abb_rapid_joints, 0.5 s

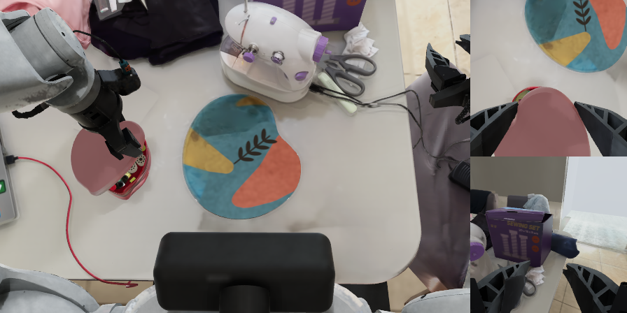R joints -97 -79 123 -127 2 43 51, 452 -290 200, 91 33 -25, 35 -94 3, 47. L joints 122 57 -96 -114 -96 24 -29, 352 211 100, 1 -23 -97, -86 -50 11, 68. Camera -7 -17 886, 38 6 -92, 3 -100 -5
T_ROB_R: MoveAbsJ [-96.9,-78.6,123.1,-127.2,2.2,43.0,51.0], vmax, fine, tool0;
T_ROB_R: g_MoveTo 46.5;
T_ROB_L: MoveAbsJ [122.0,57.2,-96.0,-113.9,-96.1,24.3,-28.6], vmax, fine, tool0;
T_ROB_L: g_MoveTo 67.7;

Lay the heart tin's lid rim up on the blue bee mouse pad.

T_ROB_R: MoveAbsJ [-103.7,-78.4,123.2,-123.8,9.4,24.6,63.8], vmax, fine, tool0;
T_ROB_R: g_MoveTo 17.8;
T_ROB_L: MoveAbsJ [124.9,49.3,-98.6,-108.3,-100.2,17.2,-40.6], vmax, fine, tool0;
T_ROB_L: g_MoveTo 62.2;
